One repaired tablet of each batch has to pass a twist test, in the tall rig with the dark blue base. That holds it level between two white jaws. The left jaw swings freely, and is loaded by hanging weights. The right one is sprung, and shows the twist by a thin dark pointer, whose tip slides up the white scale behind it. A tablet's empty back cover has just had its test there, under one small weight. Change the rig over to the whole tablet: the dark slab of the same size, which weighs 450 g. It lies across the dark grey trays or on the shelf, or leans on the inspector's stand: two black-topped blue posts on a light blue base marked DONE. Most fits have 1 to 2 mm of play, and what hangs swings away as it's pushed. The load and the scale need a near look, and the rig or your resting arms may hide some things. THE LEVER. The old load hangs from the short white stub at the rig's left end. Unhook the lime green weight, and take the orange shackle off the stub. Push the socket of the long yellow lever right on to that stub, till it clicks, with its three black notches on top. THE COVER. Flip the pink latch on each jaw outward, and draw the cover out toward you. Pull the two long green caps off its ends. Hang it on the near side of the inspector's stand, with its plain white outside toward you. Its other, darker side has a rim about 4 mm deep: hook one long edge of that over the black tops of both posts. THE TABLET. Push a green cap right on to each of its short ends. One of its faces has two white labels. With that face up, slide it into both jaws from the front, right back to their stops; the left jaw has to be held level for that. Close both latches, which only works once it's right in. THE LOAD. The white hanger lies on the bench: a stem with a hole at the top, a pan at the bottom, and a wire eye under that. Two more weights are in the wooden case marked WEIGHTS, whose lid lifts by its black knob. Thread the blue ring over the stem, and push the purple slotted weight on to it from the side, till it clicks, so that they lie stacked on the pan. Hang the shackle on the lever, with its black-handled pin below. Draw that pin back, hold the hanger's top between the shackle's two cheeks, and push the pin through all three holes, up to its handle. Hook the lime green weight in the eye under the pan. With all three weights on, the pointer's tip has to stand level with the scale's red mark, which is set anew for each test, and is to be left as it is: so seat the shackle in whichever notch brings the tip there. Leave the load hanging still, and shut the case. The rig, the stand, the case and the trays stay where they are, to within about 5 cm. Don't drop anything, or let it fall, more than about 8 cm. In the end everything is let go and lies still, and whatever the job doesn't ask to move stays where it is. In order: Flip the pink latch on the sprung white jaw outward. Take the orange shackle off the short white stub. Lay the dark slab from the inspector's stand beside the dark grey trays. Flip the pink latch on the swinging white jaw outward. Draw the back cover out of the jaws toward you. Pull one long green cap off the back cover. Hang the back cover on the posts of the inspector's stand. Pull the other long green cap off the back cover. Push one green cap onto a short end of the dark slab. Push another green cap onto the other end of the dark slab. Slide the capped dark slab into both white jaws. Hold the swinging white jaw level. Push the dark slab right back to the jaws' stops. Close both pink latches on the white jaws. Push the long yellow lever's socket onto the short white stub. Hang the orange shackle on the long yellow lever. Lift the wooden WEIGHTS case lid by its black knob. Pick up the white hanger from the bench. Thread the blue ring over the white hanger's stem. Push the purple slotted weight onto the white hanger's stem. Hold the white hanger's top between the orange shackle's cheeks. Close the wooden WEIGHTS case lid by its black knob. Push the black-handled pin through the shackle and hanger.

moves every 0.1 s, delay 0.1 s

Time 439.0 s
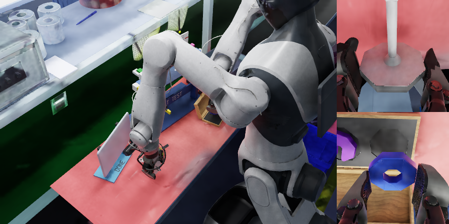C544 R554768530502600499452500412049e589641561 L484772446511599506560488579068e493634459

R492485494501497500490 L504499507505502502490
R493485493500497500490 L504499507505502502490
R495490496 L503499504503501501490
R494492495500498500490 L503499504502501501490
R493490493500496500490 L503499507504502502490
